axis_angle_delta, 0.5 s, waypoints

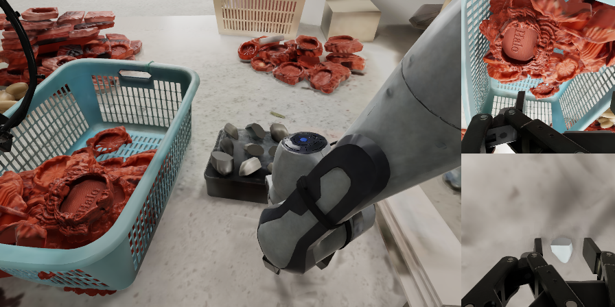R 366 -99 18, -1 -1 -100, -76 65 0, 48. L 344 366 390, 47 1 -88, -2 100 0, 88. Camera -4 36 672, 75 -4 -66, -5 -100 0

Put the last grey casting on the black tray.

right position: 0.2 0.2 -0.1; rotation: 0.65 -0.33 0.68 0.8; gripper: 0.8
